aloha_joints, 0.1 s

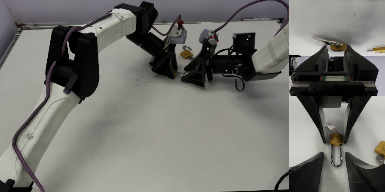R joints 6 124 56 36 -61 -29, 426 -116 18, 31 92 -25, 95 -32 1, 44. L joints -29 161 148 -61 56 69, 441 -75 19, -25 -80 -54, 95 -30 0, 42. Camera -106 24 535, 65 0 -76, -2 -100 -2
[-0.508, 2.806, 2.590, -1.058, 0.972, 1.200, 0.51, 0.113, 2.172, 0.981, 0.627, -1.064, -0.510, 0.52]

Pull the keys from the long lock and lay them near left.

[-0.471, 2.758, 2.496, -1.051, 0.977, 1.256, 0.51, 0.154, 2.195, 1.007, 0.674, -1.021, -0.462, 0.53]
